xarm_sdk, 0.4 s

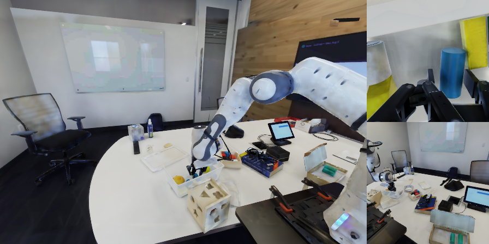R 547 306 21, 1 -1 -100, -5 100 -1, 44. Camera -149 619 671, 90 -28 -35, -29 -96 2
arm.set_servo_cartesian([547.4, 306.3, 21.1, -179.4, 0.3, -177.3])
arm.set_gripper_position(429)

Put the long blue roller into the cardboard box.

arm.set_servo_cartesian([549.3, 308.5, 18.7, -179.6, 0.1, -177.6])
arm.set_gripper_position(425)
